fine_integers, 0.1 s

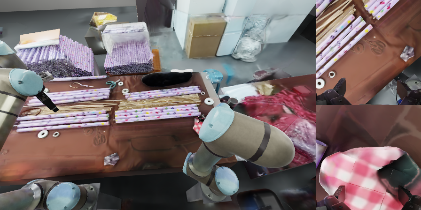R 392 -435 23, 16 9 -98, -84 -51 -18, 88. L 371 447 424, 0 0 -100, -68 -73 0, 87. Camera -86 -55 955, 62 -4 -79, -9 -100 -1
39186,-43514,2255,-25993,14625,-1414,8760,37078,44735,42372,-29180,11549,-23,8729

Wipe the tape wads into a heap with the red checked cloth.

39149,-37001,2130,-26858,12850,-1249,8760,37078,44736,42358,-29169,11539,-2,8727
